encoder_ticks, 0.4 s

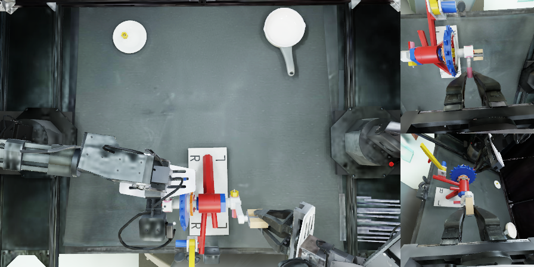R joints 51 -10 29 -60 64 65, -168 -123 220, 28 76 -58, 90 0 43, 16. L joints -8 5 4 -14 76 83, -98 84 170, -24 -2 -97, -3 100 -1, 13. Camera -21 -3 832, 6 1 -100, 0 -100 -1
2625,1938,2380,1371,2772,2786,16,1962,2110,2092,1887,2918,2987,13

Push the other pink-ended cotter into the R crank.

2625,1938,2380,1371,2772,2786,15,1953,2110,2092,1889,2914,2978,0
